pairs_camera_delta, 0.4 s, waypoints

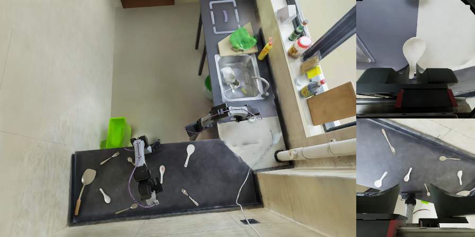R -168 444 1235, 20 67 72, -92 38 -10, 87. L 483 6 1615, 7 20 98, 17 96 -21, 18. Camera 1632, 0 -26 -97

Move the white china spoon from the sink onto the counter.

R: position x=+0 y=+0 z=+0 rotation rx=-0.1 ry=+0.0 rz=+0.0 | L: position x=-7 y=+19 z=+30 rotation rx=-1.5 ry=-2.1 rz=-1.1 grip=-18
